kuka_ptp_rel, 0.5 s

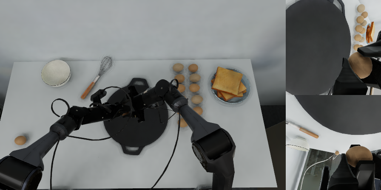R joints 26 118 -86 54 57 68, 341 34 124, -10 73 -68, -95 -27 -15, 48. L joints -21 100 -53 -81 33 32, 341 37 118, 30 -70 -65, 7 -66 75, 41. Camera 67 -48 985, 36 1 -93, -2 -100 -1

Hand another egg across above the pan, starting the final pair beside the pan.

R: PTP_REL {A1 -0.08, A2 -0.16, A3 0.08, A4 0.35, A5 0.20, A6 -0.52}
R: GRIP(42.5)
L: PTP_REL {A1 0.08, A2 0.08, A3 -0.04, A4 -0.12, A5 0.18, A6 0.00}
L: GRIP(58.9)
